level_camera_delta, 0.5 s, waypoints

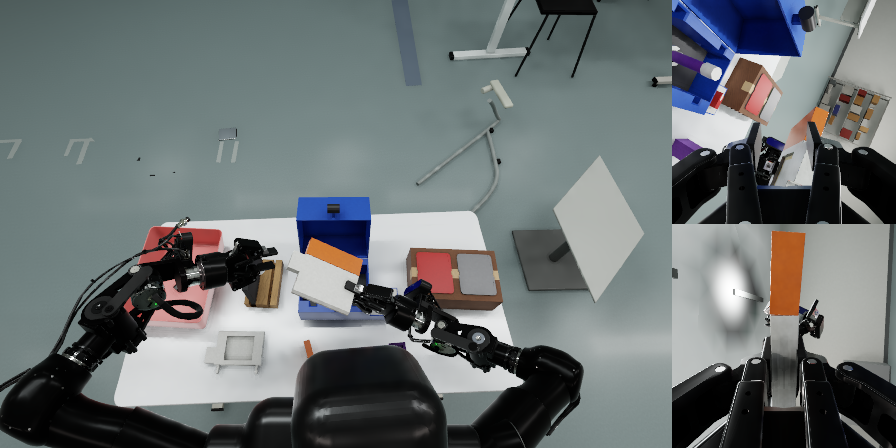R 20 830 298, -89 -33 33, -34 94 1, 19. L -160 799 358, 81 44 39, 26 -87 42, 40. Camera 1157, -1 87 49, 100 1 0

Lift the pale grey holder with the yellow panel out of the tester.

R484509494479491518481 L564499511523522522504
